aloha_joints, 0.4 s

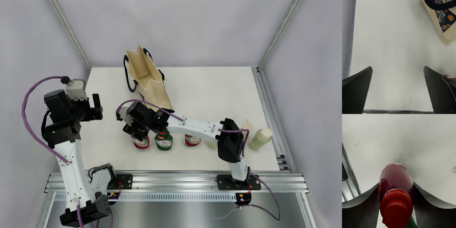R joints 67 114 101 -34 -4 -3, 190 179 154, 20 65 -73, 95 -30 -1, 47. L joints 20 49 71 -56 16 11, 233 348 296, 84 2 -54, 2 -100 -1, 85. Camera -179 4 938, 52 2 -86, 1 -100 -1
[0.350, 0.856, 1.240, -0.969, 0.281, 0.189, 1.00, 1.170, 1.995, 1.767, -0.597, -0.071, -0.052, 0.56]

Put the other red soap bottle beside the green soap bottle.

[0.350, 0.856, 1.240, -0.969, 0.281, 0.189, 1.00, 1.178, 1.994, 1.639, -0.456, -0.018, -0.026, 0.05]
